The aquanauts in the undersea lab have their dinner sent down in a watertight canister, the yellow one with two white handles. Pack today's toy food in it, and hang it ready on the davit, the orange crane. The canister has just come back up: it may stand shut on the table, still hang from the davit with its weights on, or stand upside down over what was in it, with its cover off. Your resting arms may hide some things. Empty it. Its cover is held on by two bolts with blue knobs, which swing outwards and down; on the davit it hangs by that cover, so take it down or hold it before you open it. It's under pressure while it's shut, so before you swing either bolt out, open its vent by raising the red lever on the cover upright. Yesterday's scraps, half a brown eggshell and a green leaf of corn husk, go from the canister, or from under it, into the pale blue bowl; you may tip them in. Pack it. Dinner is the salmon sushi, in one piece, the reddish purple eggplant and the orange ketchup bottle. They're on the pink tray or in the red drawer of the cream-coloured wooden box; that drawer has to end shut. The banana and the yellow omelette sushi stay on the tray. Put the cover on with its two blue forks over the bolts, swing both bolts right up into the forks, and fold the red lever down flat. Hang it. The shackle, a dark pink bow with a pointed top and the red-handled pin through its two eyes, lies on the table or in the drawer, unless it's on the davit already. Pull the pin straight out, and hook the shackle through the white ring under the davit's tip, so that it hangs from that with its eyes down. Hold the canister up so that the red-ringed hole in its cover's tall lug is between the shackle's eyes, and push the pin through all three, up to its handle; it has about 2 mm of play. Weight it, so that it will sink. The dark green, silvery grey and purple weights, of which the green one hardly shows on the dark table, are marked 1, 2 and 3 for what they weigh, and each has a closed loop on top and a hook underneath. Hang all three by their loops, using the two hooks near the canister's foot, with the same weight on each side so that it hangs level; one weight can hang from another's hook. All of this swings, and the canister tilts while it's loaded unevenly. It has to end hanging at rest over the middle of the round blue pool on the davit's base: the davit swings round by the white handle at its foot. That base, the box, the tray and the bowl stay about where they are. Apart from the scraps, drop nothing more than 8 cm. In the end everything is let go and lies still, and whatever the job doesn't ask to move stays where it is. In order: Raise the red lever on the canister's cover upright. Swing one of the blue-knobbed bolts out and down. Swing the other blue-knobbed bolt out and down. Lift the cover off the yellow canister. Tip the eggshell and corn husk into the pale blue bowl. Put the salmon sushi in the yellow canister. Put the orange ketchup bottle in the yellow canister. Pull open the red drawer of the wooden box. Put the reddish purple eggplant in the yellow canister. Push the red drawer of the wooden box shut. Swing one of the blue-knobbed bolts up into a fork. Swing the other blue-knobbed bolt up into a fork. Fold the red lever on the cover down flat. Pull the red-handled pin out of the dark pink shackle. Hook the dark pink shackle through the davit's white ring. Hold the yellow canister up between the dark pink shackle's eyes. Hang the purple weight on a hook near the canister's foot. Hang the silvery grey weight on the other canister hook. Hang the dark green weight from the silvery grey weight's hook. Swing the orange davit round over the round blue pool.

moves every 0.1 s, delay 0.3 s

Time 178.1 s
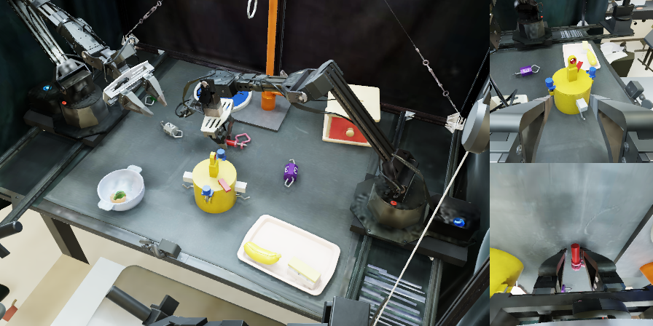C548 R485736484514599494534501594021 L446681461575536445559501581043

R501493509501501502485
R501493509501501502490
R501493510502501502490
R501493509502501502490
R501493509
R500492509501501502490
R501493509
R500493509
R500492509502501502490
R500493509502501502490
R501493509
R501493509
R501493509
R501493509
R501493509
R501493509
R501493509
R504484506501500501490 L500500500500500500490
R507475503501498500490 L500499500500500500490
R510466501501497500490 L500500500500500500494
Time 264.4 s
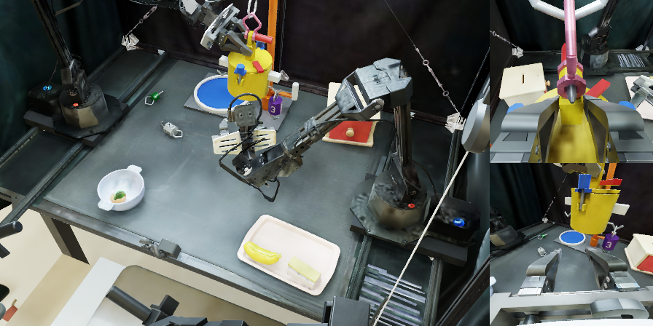C548 R491688463484511598599498516050 L505657489583540461542500591024

R491494507 L497501501502500502490
R496493502
R498493501
R498494500
R498494500
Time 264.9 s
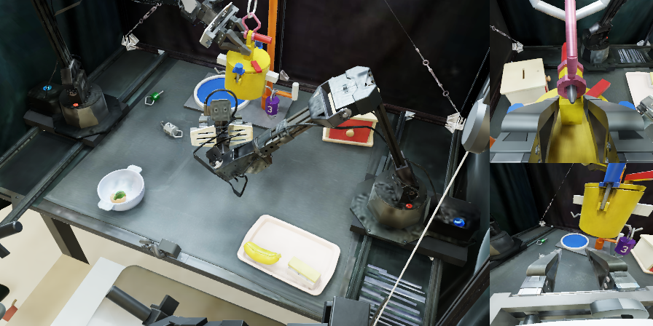C548 R482690471491509599600499509050 L504657489582544462542500591024

R498494500
R498493500
R498493500
R499494500
R499494500
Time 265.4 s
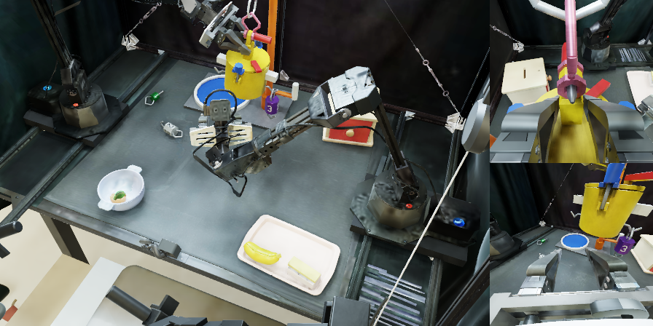C548 R482690471491509599600499509050 L504657490582544463542499591024

R499494500
R499494500
R499494500
R499495500
R499495500
R500496500
R500496500
R500496500
R500496500
R500496500
R500496500
R500496500
R500498500
hold
L500500500500500500529
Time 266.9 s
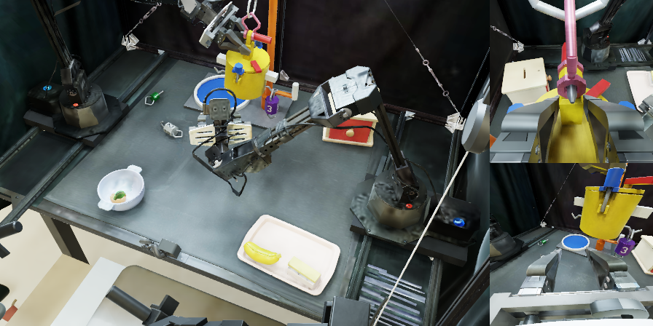C548 R481688471490508599600499510050 L504657489582544463542499591024

L500500500500500500529
L500500500500501501524
L501504500500501501506
L502505500
L502503500
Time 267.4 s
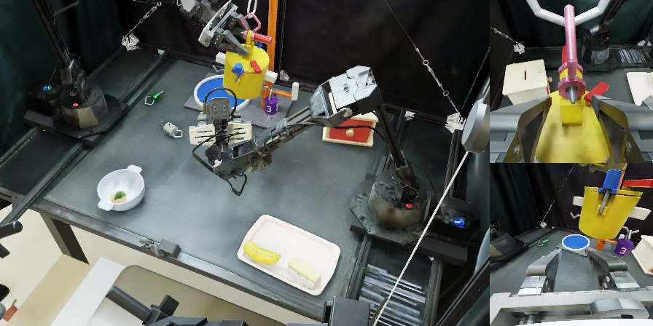C548 R481688471490508599600500510050 L504655489582543463542499591048

L502505500
L502504500
L502504501
L502505501
L502504501
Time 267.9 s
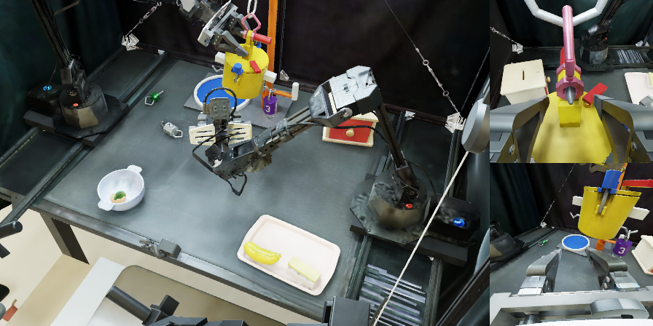C548 R481688471490508599600500510050 L504655489582543462542500591051

L502504501
L502504500
L502504501
L502505500
L502504500
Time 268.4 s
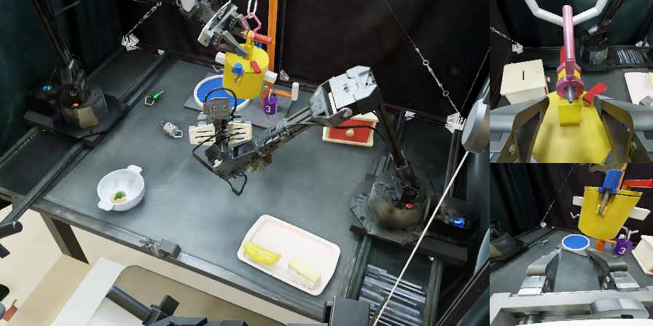C548 R481688471490508599600500510050 L504655489582543462542500591051

L502505501
L502504501
L502505501
L502504500
L502504500
L492499506501500501505
L482494510501500501505
L473491514
L470492518
L464502518503501507500
L460511517506501511500
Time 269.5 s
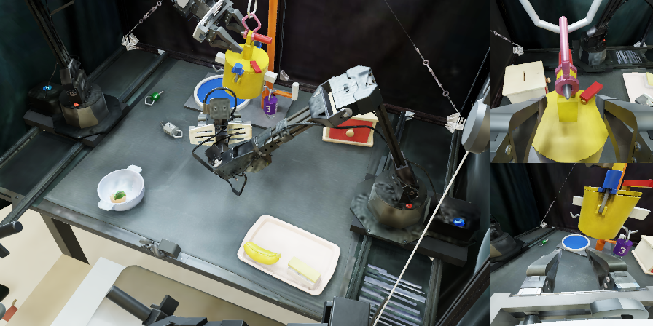C548 R481688471490508599600500510050 L501653489582542462543499590055

L451530515511503519500
L444545514515505526500
L440555514518506531500
L438557516519506532500
L442554513517507528500
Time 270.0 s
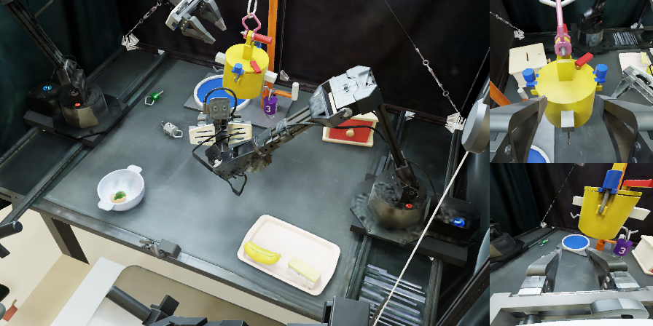C548 R481688471490508599600500510050 L481652496575555464545497589055

L446550511514507525500
L465541505503506507500
L482533501492506491500
L494529501487500479500
L498530501485495475500
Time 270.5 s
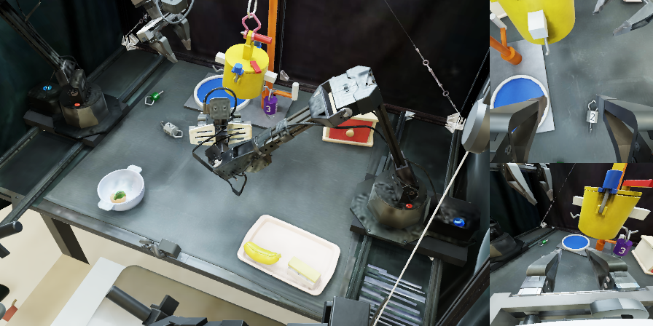C548 R481688471490508599600500510050 L457670501548584475555493584055

L499533498490491472500
L499536499493488471500
L496546498507488480500
L493553497518487491500
L492545495515491499500
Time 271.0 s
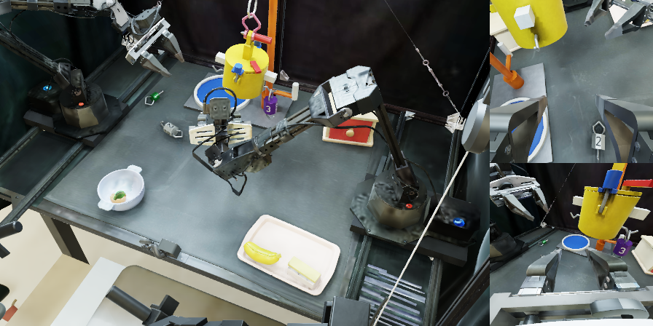C548 R481688471490508599600500510050 L453679500576555466552481584055

L492542496523495507500
L492545502531495513500
L490550499533496525500
L489546496530496532500
L493535500523494534500
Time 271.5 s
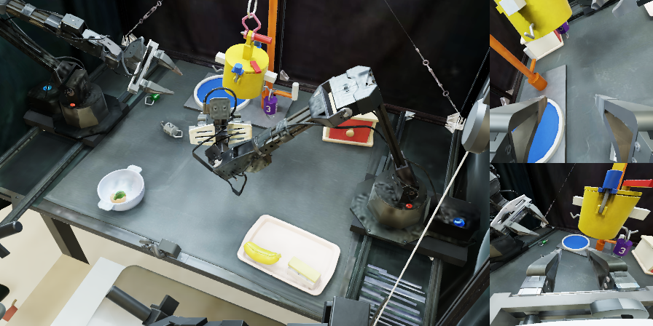C548 R481688471490508599600500510050 L453691499588546489535453581055

L494530498519493535500
L495527498513493535500
L495525496510493536500
L495523496504492536500
L496521498500491536500
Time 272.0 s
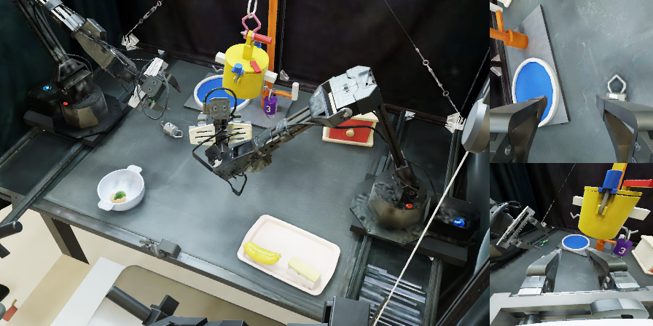C548 R481688471490508599600500510050 L449706499560578519554444562055

L497519498494490534500
L497519498491490533500
L498520499489491527500
L498521499489491521500
L498523501494494512500
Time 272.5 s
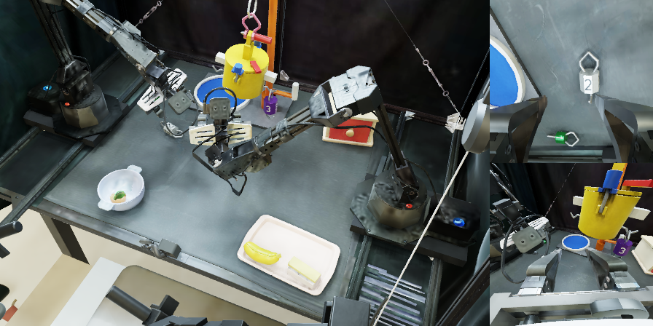C548 R481688471490508599600500510050 L446714497510596524570476567055

L498525503497497506500
L500519503
L498514503
L497510504
L497509504
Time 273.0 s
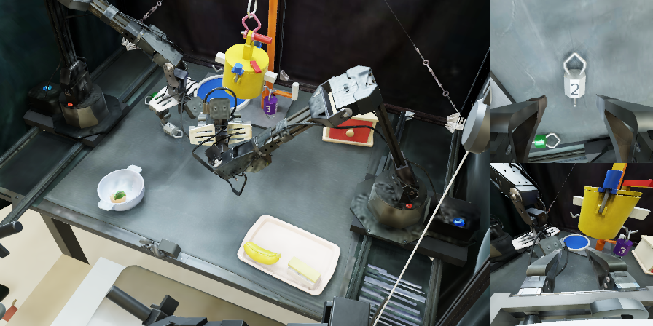C548 R481688471490508599600500510050 L446720497487598513566498575055

L497508504
L497508504
L497508504
L497508504
L497508504
L497508504
L497508504
L497508504
L498506503
L498504503
L499502502
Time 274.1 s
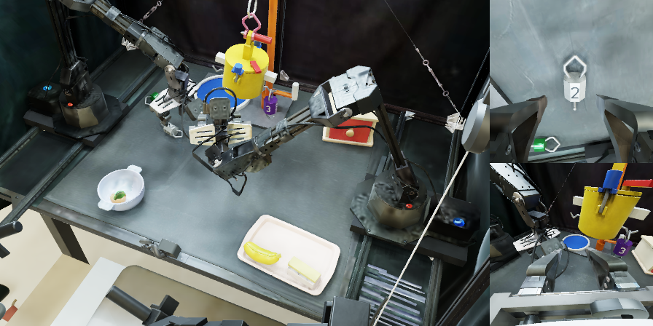C548 R481688471490508599600500510050 L446722497487598513566499575055

hold
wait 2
L499510501
L498517502
L497517502
L498515501
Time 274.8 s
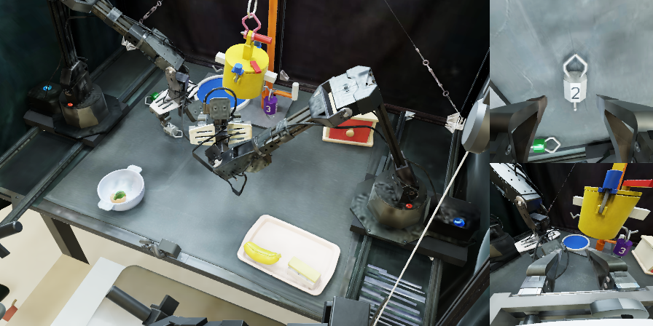C548 R481688471490508599600500510050 L445723498485598513566500575055

L497513501
L497512501
L498510502
L499507501
L499507501
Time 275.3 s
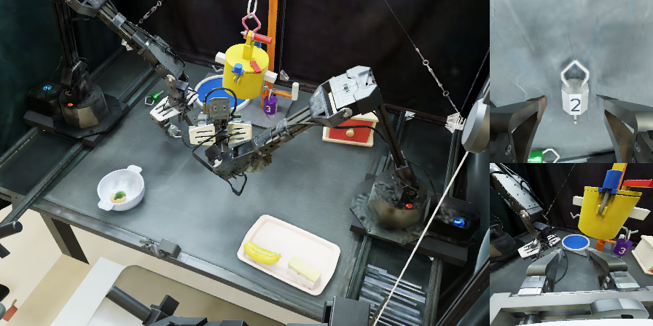C548 R481688471490508599600500510050 L444730498485598513567500574055

L498507501
L498508502
L498506501
L498504501
L499502500
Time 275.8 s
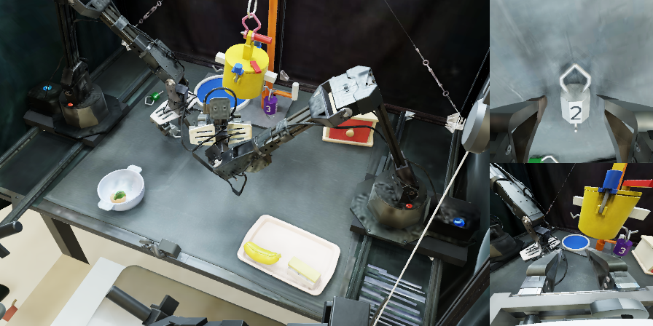C548 R481688471490508599600500510050 L444734499485598513567500574055

hold
hold
hold
L500500500501499500460
L500500500500499500460
L500499500500500500460
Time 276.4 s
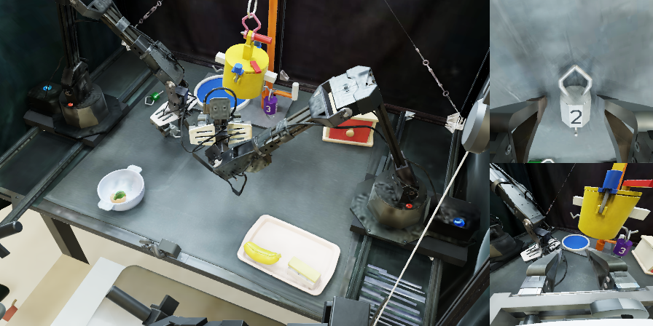C548 R481688471490508599600500510050 L444735499485598513567500574055

L500499500500500500471
L500499500500500500471
L500499499500500500471
L500499499
L500499500
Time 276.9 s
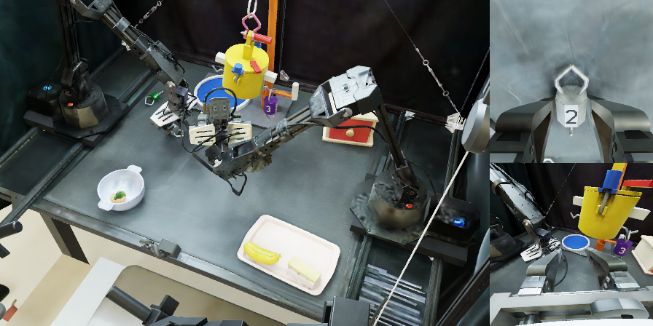C548 R481688471490508599600500510050 L444735499485598513566500575030

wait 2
L500488500
L500476500
L502464499499500498490
L507458498498500496490
L513458499493498488490
L518460501489497481490
L523464503485495475490
L523468504483494472490
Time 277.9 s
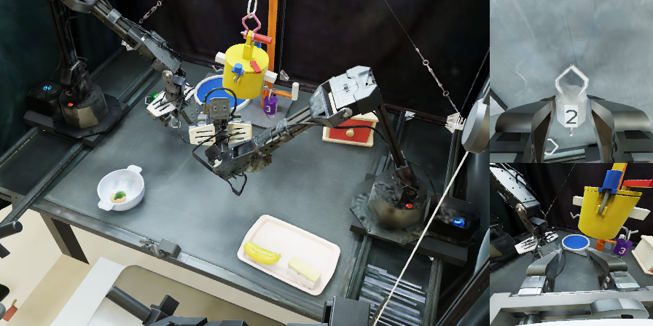C548 R481688471490508599600500510050 L442726499485598514566500575030

L525470505482494470490
L524471504481494469490
L525471504481493469490
L525470504481492470490
L526470505481491470490
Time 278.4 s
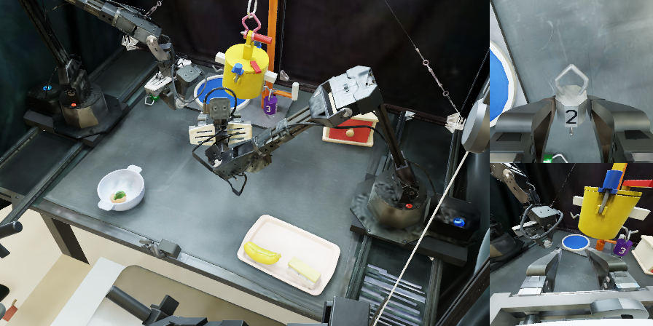C548 R481688471490508599600500510050 L451710501523597489560494580030

L525470505480491470490
L525469506479491470490
L525469507478490471490
L525468507478490471490
L524469506477491471490
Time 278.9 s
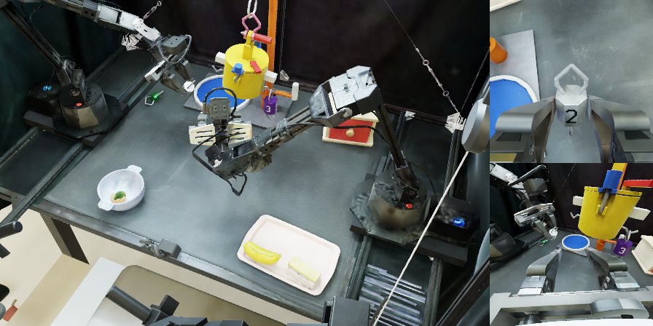C548 R481688471490508599600500510050 L461698503563571468552492585030

L523474504480492476490
L523479503483493481490
L522487498490496489490
L522493494494498495490
L515495493497500498490
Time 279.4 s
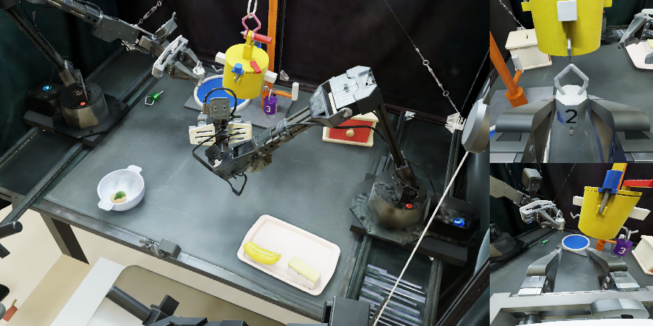C548 R481688471490508599600500510050 L470687505587530462541497591030

L510494496
L506494499
L506494500
L505493500
L505493500
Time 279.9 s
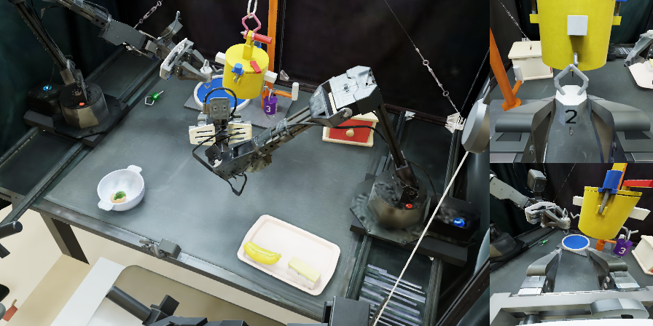C548 R481688471490508599600500510050 L475686503590523462539502592030

L505493500
L505493500
L505493500
L505493500
L504494500
L503497499
L502498499
L502498499
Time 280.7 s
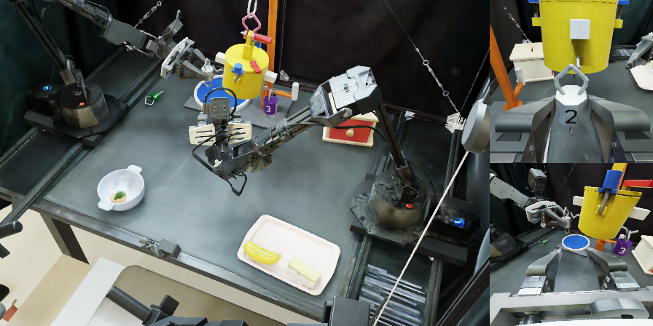C548 R481688471490508599600500510050 L476685504590522462538501592030

L502498498
L502497498
L502497498
L501497499
L501498499
L501498499
L501498499
L501498499
L501498499
L501498499
L502498497
L504499495500500498490
L505500493
L505501493500501498490
L505501494
L507500494
L508500494
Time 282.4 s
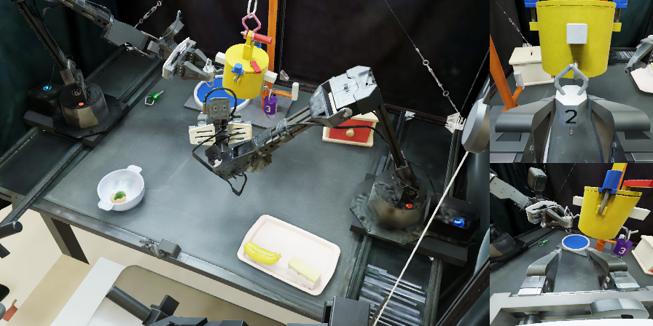C548 R481688471490508599600500510050 L477685502590521462539500592030

L509501494
L509503495
L508506496
L507508496
L506509497
